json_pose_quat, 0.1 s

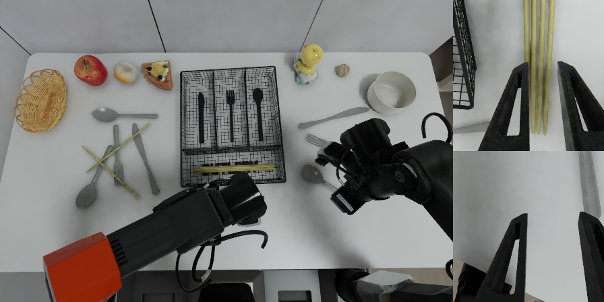R 220 -266 97, 0 0 -100, 63 -78 0, 26. L 183 30 94, 13 -2 -99, -99 -3 -13, 14. Camera 147 1 699, 27 -1 -96, -2 -100 1
{"right": {"position": [0.220, -0.266, 0.097], "rotation": [0.002, 0.943, 0.333, 0.000], "gripper": 0.026}, "left": {"position": [0.183, 0.030, 0.094], "rotation": [0.039, -0.715, 0.696, -0.054], "gripper": 0.014}}

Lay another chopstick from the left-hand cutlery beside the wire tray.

{"right": {"position": [0.220, -0.265, 0.097]}, "left": {"position": [0.185, 0.032, 0.093], "rotation": [0.039, -0.714, 0.697, -0.052]}}
